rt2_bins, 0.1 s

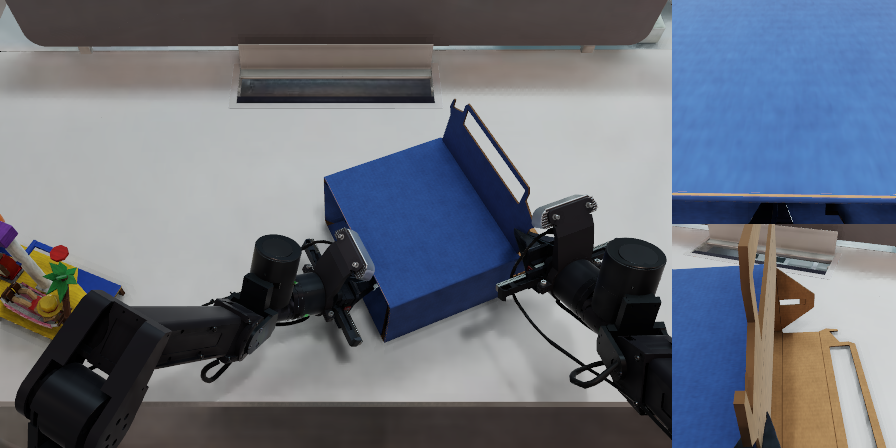R 426 -228 158, 84 38 -39, 40 -92 -5, 2. L 407 -38 61, 37 -84 -39, -91 -40 0, 0. Camera -3 10 867, 53 1 -85, 1 -100 -1

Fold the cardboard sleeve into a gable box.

0 129 126 128 128 128 125 255 128 130 128 128 128 128 255
